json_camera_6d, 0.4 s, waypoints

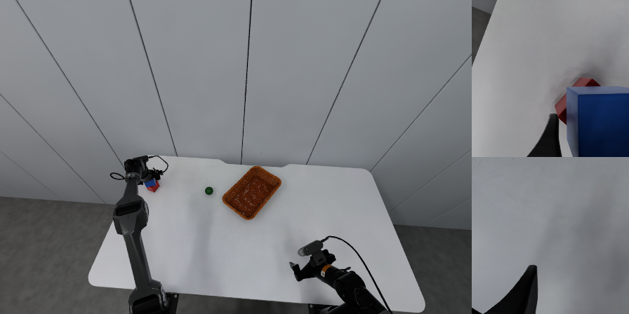R 256 385 796, -25 13 96, 91 -30 28, 98. L -444 121 1092, -11 38 92, 95 -23 21, 71. Camera 1004, 2 -64 -77
{"right": {"position": [0.256, 0.385, 0.796], "rotation": [-0.322, -0.946, 0.045, 0.913, -0.298, 0.278], "gripper": 0.098}, "left": {"position": [-0.444, 0.121, 1.092], "rotation": [-0.296, -0.893, 0.340, 0.949, -0.235, 0.209], "gripper": 0.071}}

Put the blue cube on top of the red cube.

{"right": {"position": [0.256, 0.386, 0.796], "rotation": [-0.323, -0.945, 0.051, 0.913, -0.297, 0.280], "gripper": 0.100}, "left": {"position": [-0.436, 0.110, 1.045], "rotation": [-0.297, -0.893, 0.339, 0.948, -0.234, 0.215], "gripper": 0.099}}
